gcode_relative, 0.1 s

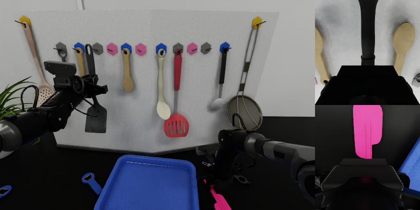R 387 -236 35, 6 1 -100, -19 98 -1, 38. L 547 187 391, 97 -18 15, 18 98 0, 20. Camera 1 -12 549, 90 -4 -43, -5 -100 0

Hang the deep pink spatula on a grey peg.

T1 G91 G1 X-0.5 Y0.0 Z-4.1 A0.0 B0.0 C0.0 S39.0
T2 G91 G1 X1.8 Y-0.3 Z-1.0 A0.0 B0.0 C0.0 S0.0
